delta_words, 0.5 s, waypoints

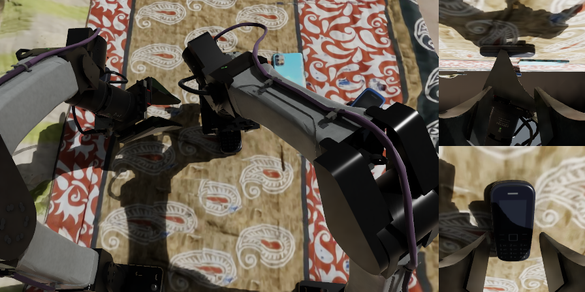R 0 619 275, -1 95 32, 100 -2 8, 60. L -115 561 280, 59 81 6, -10 0 100, 52. Camera 646, -4 94 35, 100 4 0

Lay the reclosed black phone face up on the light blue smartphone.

R left 2 down 10 away 3 ccw 1 open 1 L right 0 open 1
